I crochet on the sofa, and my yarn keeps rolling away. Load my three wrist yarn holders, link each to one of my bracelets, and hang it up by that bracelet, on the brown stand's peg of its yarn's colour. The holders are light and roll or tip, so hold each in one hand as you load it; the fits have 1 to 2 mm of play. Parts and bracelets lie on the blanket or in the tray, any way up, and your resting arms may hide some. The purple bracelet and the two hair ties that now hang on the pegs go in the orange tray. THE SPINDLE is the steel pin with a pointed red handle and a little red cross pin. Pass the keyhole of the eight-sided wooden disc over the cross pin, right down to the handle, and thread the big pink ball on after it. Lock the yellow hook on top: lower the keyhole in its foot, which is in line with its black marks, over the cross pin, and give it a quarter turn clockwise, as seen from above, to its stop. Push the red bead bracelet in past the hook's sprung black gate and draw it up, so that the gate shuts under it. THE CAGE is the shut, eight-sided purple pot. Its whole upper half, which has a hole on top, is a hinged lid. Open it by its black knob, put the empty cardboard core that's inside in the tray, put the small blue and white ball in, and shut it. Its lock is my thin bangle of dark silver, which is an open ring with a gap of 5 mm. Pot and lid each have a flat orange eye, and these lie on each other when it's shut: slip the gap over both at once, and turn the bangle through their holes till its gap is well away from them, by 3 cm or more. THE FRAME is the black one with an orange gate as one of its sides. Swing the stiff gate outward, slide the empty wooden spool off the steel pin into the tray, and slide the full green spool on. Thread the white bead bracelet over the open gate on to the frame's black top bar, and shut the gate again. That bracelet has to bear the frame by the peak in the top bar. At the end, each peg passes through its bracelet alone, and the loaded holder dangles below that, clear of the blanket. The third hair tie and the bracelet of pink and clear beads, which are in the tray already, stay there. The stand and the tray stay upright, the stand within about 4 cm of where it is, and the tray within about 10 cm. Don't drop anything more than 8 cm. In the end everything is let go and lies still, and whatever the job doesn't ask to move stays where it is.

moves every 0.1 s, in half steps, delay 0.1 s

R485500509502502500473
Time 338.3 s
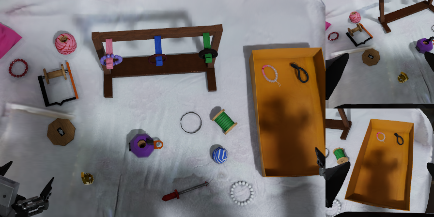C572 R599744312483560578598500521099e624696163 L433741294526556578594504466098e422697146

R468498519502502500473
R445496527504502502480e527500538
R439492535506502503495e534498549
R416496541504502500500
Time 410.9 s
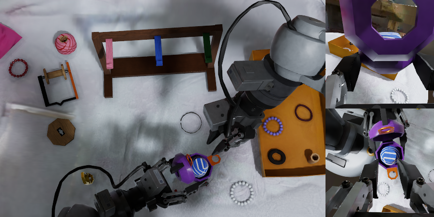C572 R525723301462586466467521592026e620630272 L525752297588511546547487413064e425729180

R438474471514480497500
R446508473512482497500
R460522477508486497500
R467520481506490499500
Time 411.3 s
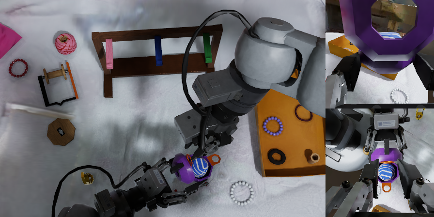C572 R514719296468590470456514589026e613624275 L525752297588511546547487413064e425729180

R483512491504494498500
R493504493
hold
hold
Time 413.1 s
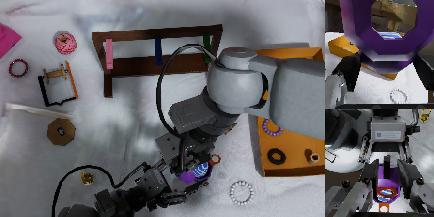C572 R507732291470591471453512587026e606627281 L525752297588511546547487413064e425729180

R500504498498502500495
R500502498500500500494
R500502498500500500494
R502502498500500500494
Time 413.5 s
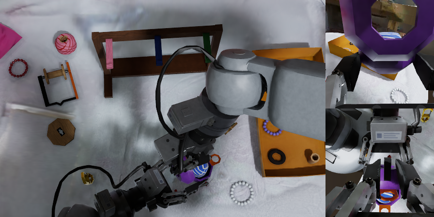C572 R507732291470591471453513587020e606628281 L525752297588511546547488413064e425729180

R502502500500500500494
R502502500500500500494
R500500500500500500494
R500500500500500500495
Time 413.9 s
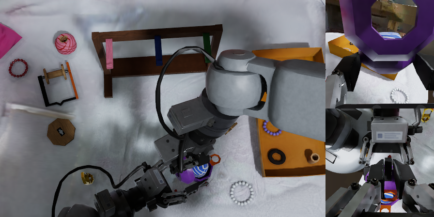C572 R507732291470591471453513587013e606628281 L525752297588511546547488413064e425729180

R502500500500500500495
R502500500500500500495
R500500500500500500495
R500500500500500500495
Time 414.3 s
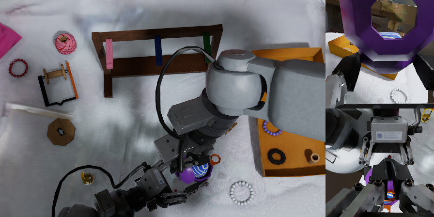C572 R507732291470591471453513587009e606628281 L525751297588511546547488413064e425729180

R502500500500500500495
R502500500500500500507
hold
hold
hold
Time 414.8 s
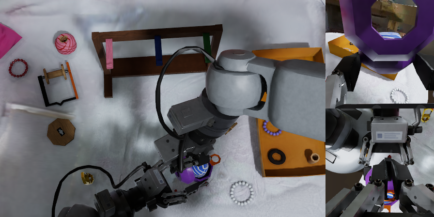C572 R507732291470591471453513587009e607628280 L525751297588511546547488413064e425729180

R521496512493502509500
R542490524488504519500
R558500531486508523500
R558510531486506523500
R552522526486506521500
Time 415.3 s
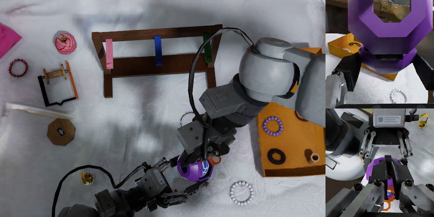C572 R514731295457583465452512587009e616633276 L525751297588511546547488412064e425729180

R544526522489506517500e536552483
R535524517491504513500e525546486
R521516510493502507500
R515516507496502506500
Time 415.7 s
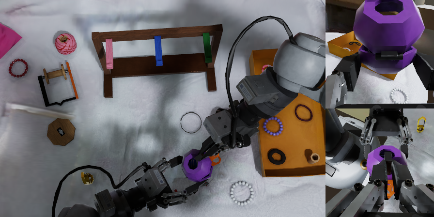C572 R522734298447575460453513587009e622642272 L525752297588511546547487413064e425729180

R514516505495502508500
R514518505495504508500
R514516503496502506500
R512514503496502504500
